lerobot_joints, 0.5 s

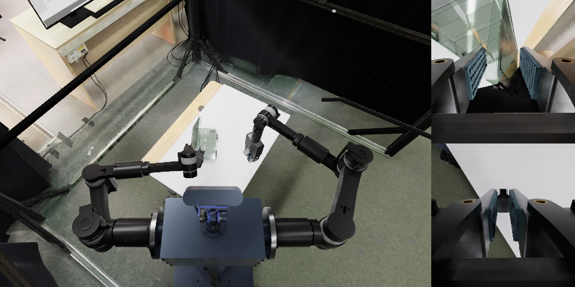R joints -2 65 -73 88 88 -72, 450 -195 97, 0 0 -100, 87 49 0, 12. L joints 7 72 -103 144 -86 -63, 495 99 148, 73 2 -68, 27 91 31, 36. Camera -182 -7 1366, 50 0 -87, 0 -100 0
{"right_j1.pos": -2.1, "right_j2.pos": 65.1, "right_j3.pos": -72.6, "right_j4.pos": 88.3, "right_j5.pos": 88.3, "right_j6.pos": -72.0, "right_grip.pos": 14, "left_j1.pos": 7.1, "left_j2.pos": 71.7, "left_j3.pos": -102.6, "left_j4.pos": 143.8, "left_j5.pos": -86.4, "left_j6.pos": -62.8, "left_grip.pos": 43}

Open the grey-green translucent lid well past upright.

{"right_j1.pos": -2.1, "right_j2.pos": 65.1, "right_j3.pos": -72.6, "right_j4.pos": 88.3, "right_j5.pos": 88.3, "right_j6.pos": -72.0, "right_grip.pos": 6, "left_j1.pos": 6.7, "left_j2.pos": 71.1, "left_j3.pos": -103.0, "left_j4.pos": 143.3, "left_j5.pos": -86.9, "left_j6.pos": -69.6, "left_grip.pos": 43}
